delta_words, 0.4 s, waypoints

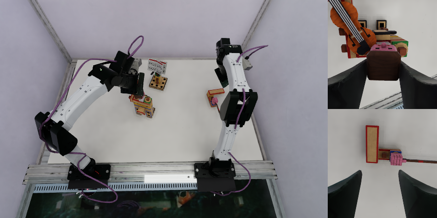R 329 747 583, 48 86 15, 24 4 -97, 53. L -107 700 476, 35 82 45, 92 -22 -32, 42. Camera 928, 2 88 48, 100 -2 0

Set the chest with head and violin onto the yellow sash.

R right 26 down 83 away 33 tipnear 3 cw 3 open 1 L right 0 tipaway 0 close 42
